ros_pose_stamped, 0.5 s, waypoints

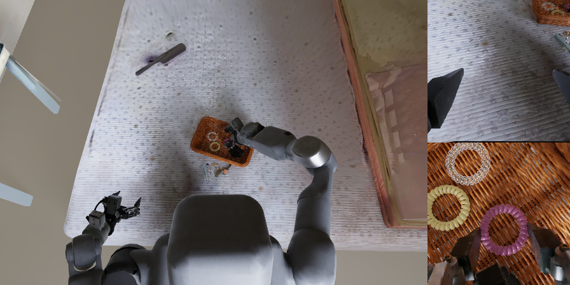R 634 -54 31, 31 29 -91, 68 -74 -1, 50. L 290 340 252, 77 -21 -60, -25 -97 1, 88. Camera -34 6 1380, 44 1 -90, 2 -100 0
right_pose: {position: {x: 0.6339, y: -0.0539, z: 0.0308}, orientation: {x: -0.910, y: -0.354, z: -0.200, w: 0.081}}
right_gripper: {position: 0.0502}
left_pose: {position: {x: 0.2903, y: 0.3396, z: 0.2522}, orientation: {x: 0.887, y: -0.112, z: 0.443, w: 0.062}}
left_gripper: {position: 0.0882}

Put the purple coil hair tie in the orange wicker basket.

right_pose: {position: {x: 0.6340, y: -0.0530, z: 0.0291}, orientation: {x: -0.909, y: -0.356, z: -0.200, w: 0.080}}
right_gripper: {position: 0.0674}
